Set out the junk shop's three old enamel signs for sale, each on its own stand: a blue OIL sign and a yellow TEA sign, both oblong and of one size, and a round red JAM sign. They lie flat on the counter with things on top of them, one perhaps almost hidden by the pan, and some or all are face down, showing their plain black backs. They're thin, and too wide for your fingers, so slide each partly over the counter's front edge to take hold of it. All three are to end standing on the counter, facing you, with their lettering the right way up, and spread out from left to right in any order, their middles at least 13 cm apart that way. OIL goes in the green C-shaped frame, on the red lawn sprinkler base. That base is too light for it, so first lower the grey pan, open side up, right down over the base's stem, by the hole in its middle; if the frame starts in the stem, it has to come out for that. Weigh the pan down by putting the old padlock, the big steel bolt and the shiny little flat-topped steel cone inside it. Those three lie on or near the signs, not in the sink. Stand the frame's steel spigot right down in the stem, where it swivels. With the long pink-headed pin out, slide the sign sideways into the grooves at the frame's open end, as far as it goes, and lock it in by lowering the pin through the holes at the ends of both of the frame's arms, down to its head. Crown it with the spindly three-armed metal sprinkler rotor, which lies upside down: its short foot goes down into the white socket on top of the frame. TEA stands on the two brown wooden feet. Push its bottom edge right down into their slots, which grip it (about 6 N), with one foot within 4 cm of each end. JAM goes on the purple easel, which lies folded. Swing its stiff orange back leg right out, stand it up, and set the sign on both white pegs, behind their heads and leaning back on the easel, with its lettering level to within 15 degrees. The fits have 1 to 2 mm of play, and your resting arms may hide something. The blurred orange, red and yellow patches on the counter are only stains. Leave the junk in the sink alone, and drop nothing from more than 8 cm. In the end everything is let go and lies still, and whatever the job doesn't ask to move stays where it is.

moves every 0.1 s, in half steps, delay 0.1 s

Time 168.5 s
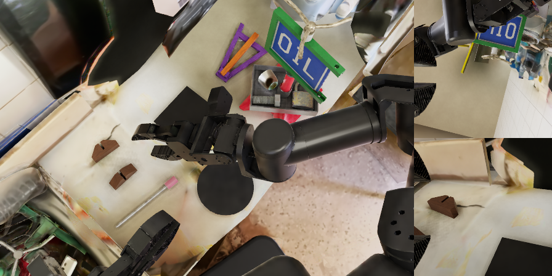C572 R462740325428568516562573470060e590674315 L484667271563492578476403510019e456703148

R554502551511498461500e487448529
R555496550511500464500e491452525
R552490550510502468500e493456520
R547488543509504473500e494460516
R544486540507504477500e496464513
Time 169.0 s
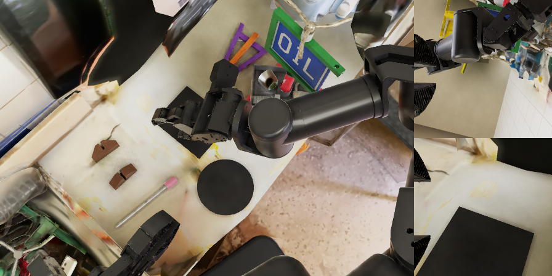C572 R477740337455586523583550474060e587663321 L484667271563492578476403510019e456703148

R537488531506504481500e498472509
R527488524504502487500e499480507
R515492513503502494500e500488503
R506496508e500494503
hold
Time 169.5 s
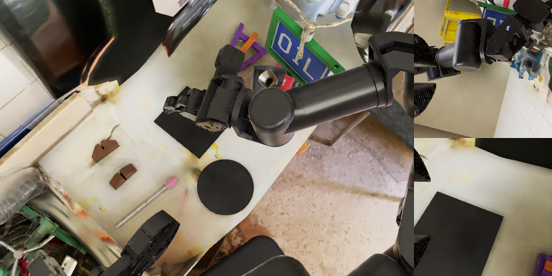C572 R482739341463589525586544474060e587658322 L484667271563492578476403510019e456703148

hold
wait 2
R501504493500498497500e496498502
R510520474498496490500e486492506
R524538449496492480500e475486510
R543552431496488472500e467480513
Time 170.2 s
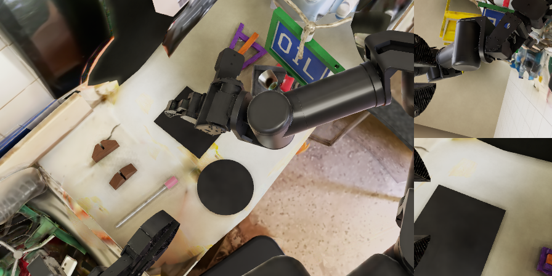C572 R486744335471593523591535476060e583656324 L484667271563492578476403510019e456703148

R563556430498488466500e462474515
R583554441501488463500e461468513
R594546456502490462500e464464513
R596534474504492463500e468464509
R582522487506494470500e475470507
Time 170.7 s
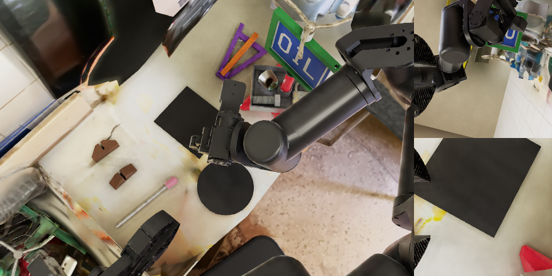C572 R505755323496598522598507483060e576650326 L484667271563492578476403510019e456703148

R554510497505496483500e486480504
R523504499501498493500e493490502
R504500501
hold
hold
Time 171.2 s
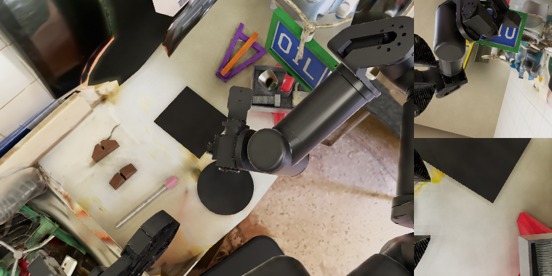C572 R512756323504597523599500484060e574647327 L484667271563492578476403510019e456703148

hold
R499512501
R500524500
R504532498
R504522498
R503512500e508520497
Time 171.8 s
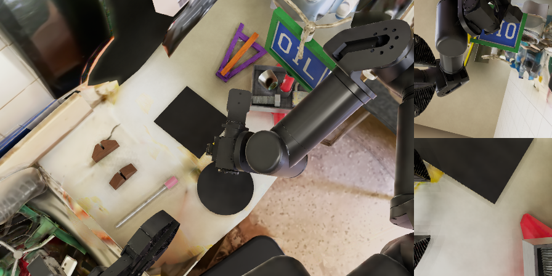C572 R512761323504597523599500485060e572650327 L484667271563492578476403510019e456703148

R499504489e504520496
R499504475
R498504466
R497502462
R497502462
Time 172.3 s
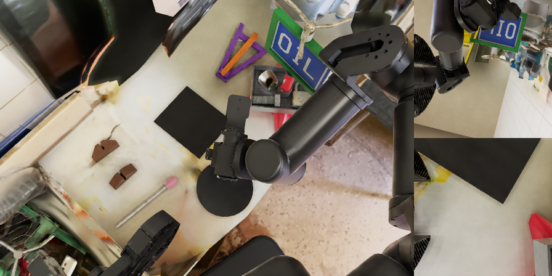C572 R511761319504597524599500484060e571653326 L484667271563492578476403510019e456703148

R497502462
R498504469
R498504469
R498502466
R500502462
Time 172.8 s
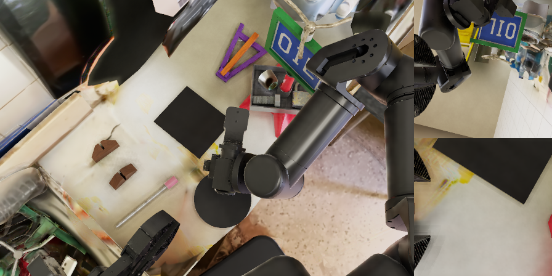C572 R509761312504597524599500484061e567655326 L484667271563492578476403510019e456703148

R498502463
R497502465
R499502472
R500502470
R498502469
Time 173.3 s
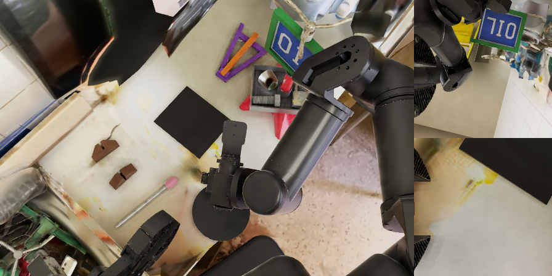C572 R509761305504597524599500484061e562658325 L484667271563492578476403510019e456703148

R497504465
R497502465
R498502463
R500502467
R501502482
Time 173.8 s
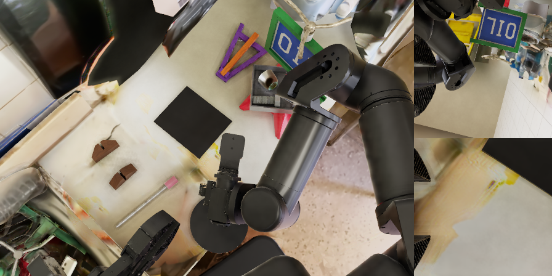C572 R507761298503597524599500484061e557660324 L484667271563492578476403510019e456703148

R504500493
R504484504
R506470511
R501466511e517482508
R499466504e510486504
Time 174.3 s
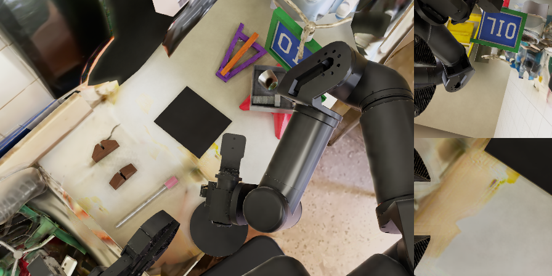C572 R508757299504597524599499485061e558657325 L484667271563492578476403510019e456703148

R490462526507486504514
R480454555513474506514
R478450572517468508512
R480448573517468508506
R482448570516468506500
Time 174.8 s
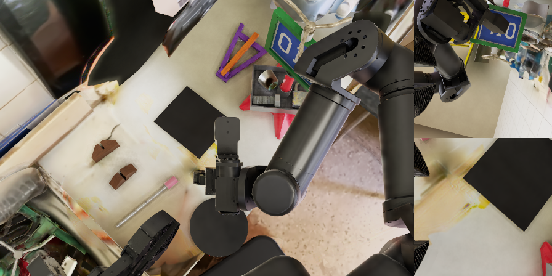C572 R504746310493594532600505507072e563645327 L484667271563492578476403510019e456703148

R481448572517470508500
R490468547512484505500
R501488520
hold
hold
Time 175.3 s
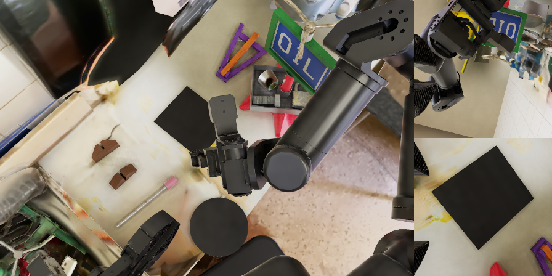C572 R501740319486591538598507520072e570635327 L484667271563492578476403510019e456703148

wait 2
R495504506500498500500e500500500
R477514525504492504500e489498501
R456526552510484507500e473498500
R440538572516476506500e459498501
R429544590520470507500e449498500
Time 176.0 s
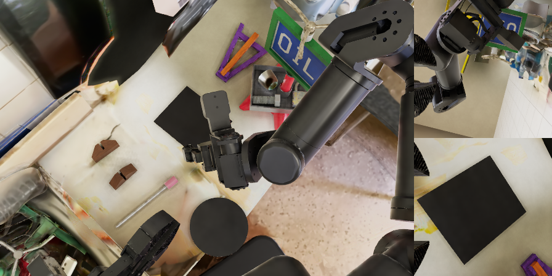C572 R493744327477588541594510532072e566635327 L484667271563492578476403510019e456703148

R426546600522466506500e442498499
R430544601521462503500e440498494
R431536600520460502500e440498492
R440528594518460501500e441498490
R446518583517464499500e447498490
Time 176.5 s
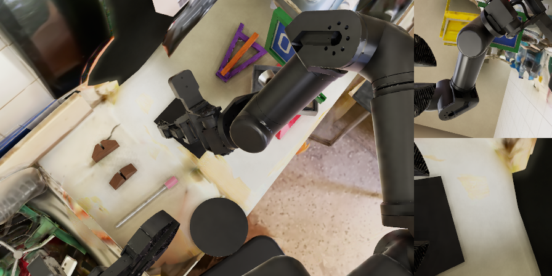C572 R474754349457580543577507564072e552634326 L484667271563492578476403510019e456703148

R458510570514470496500e456498489
R469504553510476495500e466500490
R482502532507486495500e478500494
R492498515504494498500e491500498
hold
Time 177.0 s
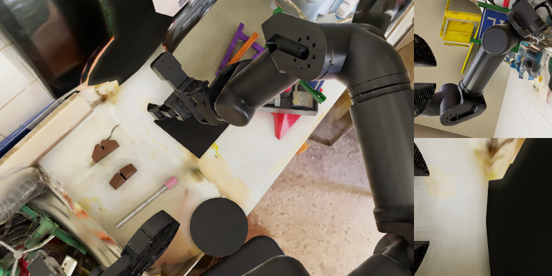C572 R467755360452578540565500576072e544634324 L484667271563492578476403510019e456703148

hold
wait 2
R500512500
R500524500
R503534500
R501524499
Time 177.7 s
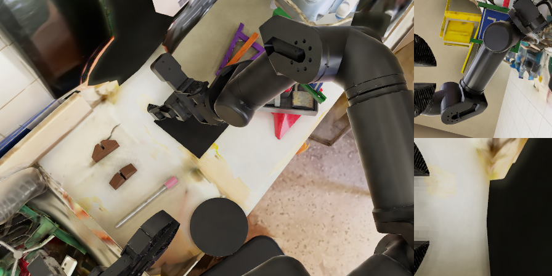C572 R467759361452578540564500577072e544636324 L484667271563492578476403510019e456703148

R501512499
R510504492
R518504484e522504506
R526504480e526502507
R526504477
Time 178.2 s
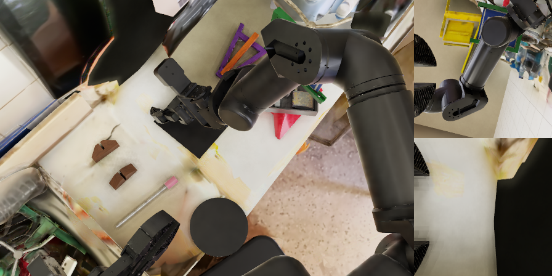C572 R470760359452577541564500577072e546638325 L484667271563492578476403510019e456703148

R526504475
R529504477
R527504479
R525504482
R525504482
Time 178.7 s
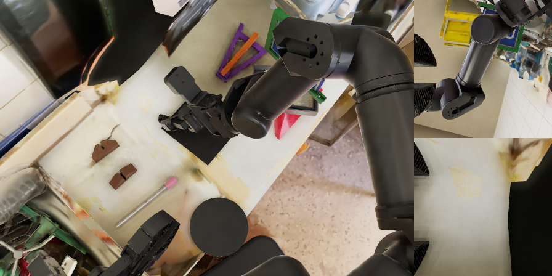C572 R475760354451577541564500577073e550637326 L484667271563492578476403510019e456703148

R526504480
R527504479e529504504
R529504477e533506505
R529504477
R526504475
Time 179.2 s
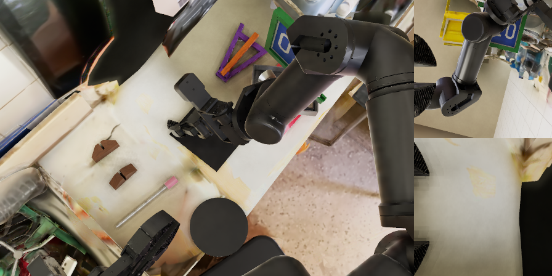C572 R480760349451577541564500577073e555637327 L484667271563492578476403510019e456703148

R522504482
R523504483
R526504480
R529504477e533508503
R527504479e536510502
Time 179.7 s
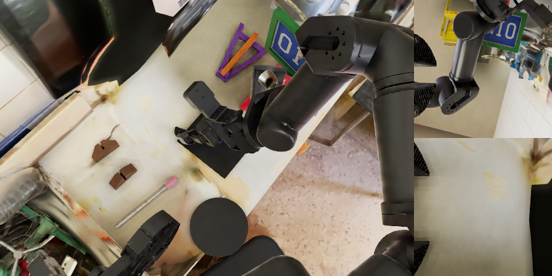C572 R486760345451577541564499577073e559638327 L484667271563492578476403510019e456703148

R526504477
R526504475
R523504480
R523504483
R525504482e533512500
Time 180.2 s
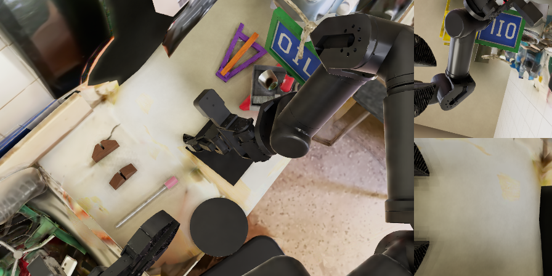C572 R490760341451577541564500577073e565639327 L484667271563492578476403510019e456703148

R527504479e540514501
R529504477
R526504475
R527506476
R523506480
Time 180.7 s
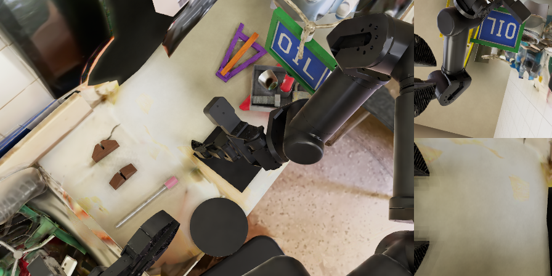C572 R496760336451577541564500577073e571640327 L484667271563492578476403510019e456703148

R525504482e535514497
R526504480e542516495
R527504479
R526504475
R527504476
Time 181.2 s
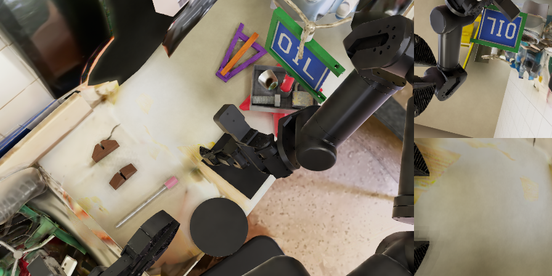C572 R501760332451577541564500577073e578642326 L484667271563492578476403510019e456703148

R530506476e538514491
R523504480e539516492
R522504482
R523504480
R526504477
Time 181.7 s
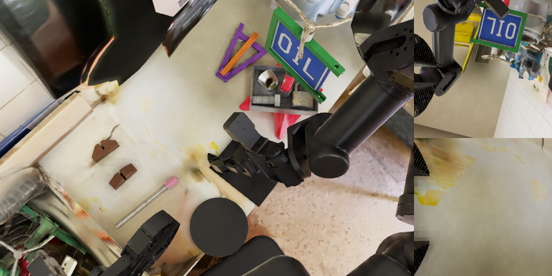C572 R507760327451577541564500577073e585644325 L484667271563492578476403510019e456703148

R526506480e535512488
R523504480e538514488
R522504485
R518504484
R514504488
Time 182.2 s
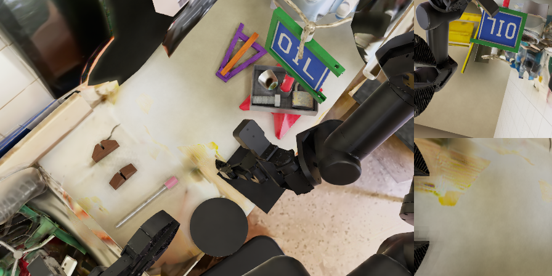C572 R510760324451577541564500577073e591646323 L484667271563492578476403510019e456703148

R508502494e521508492
R504500498e522508490
R497486503
R490472508
R489464506501500501466
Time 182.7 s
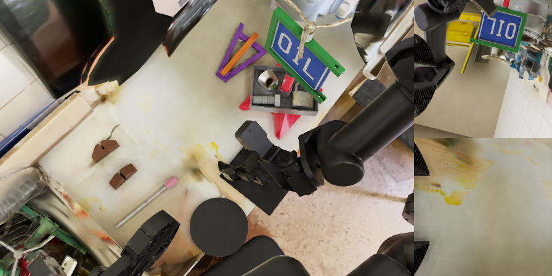C572 R511758324452578540564500577073e594646322 L484667271563492578476403510019e456703148

R494466503501500501466
R500482500500500500472
R500492503500502500487e514500494
R501498499499502499495e510504495
hold
